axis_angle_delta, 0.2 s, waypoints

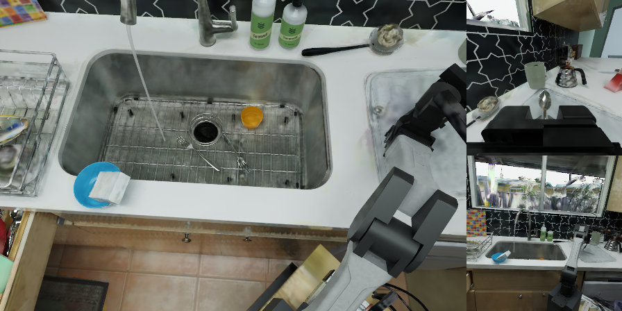R 671 106 360, 99 -13 -11, -13 -99 -6, 12. Camera -5 151 996, 28 29 -91, 73 -69 0

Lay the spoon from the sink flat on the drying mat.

position: 0.0 -7.7 -4.1; rotation: -0.02 1.00 0.07 8.9; gripper: 0.0
